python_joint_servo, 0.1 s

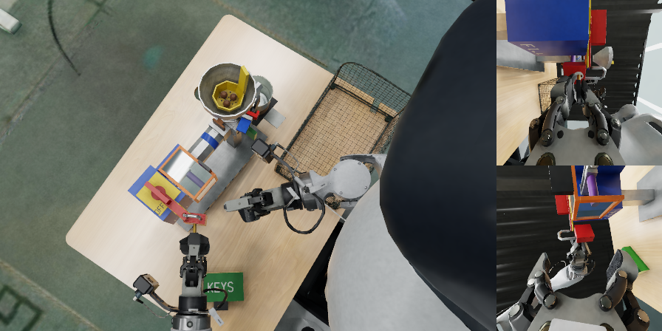R joints -113 -81 62 -110 -11 0 13, 292 52 264, 71 67 -21, -15 -14 -98, 109. L joints 61 -34 -8 -85 -43 -51 -8, 325 144 248, 54 -84 -2, 0 -3 100, 7. Camera 220 101 1107, 11 -17 -98, -84 -54 0
right.servo_j([-1.968, -1.417, 1.082, -1.917, -0.194, 0.001, 0.231])
right.gripper.move(0.109)
left.servo_j([1.064, -0.595, -0.138, -1.477, -0.746, -0.897, -0.148])
left.gripper.move(0.007)

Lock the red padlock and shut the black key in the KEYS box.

left.servo_j([1.052, -0.606, -0.141, -1.464, -0.763, -0.889, -0.165])
left.gripper.move(0.000)
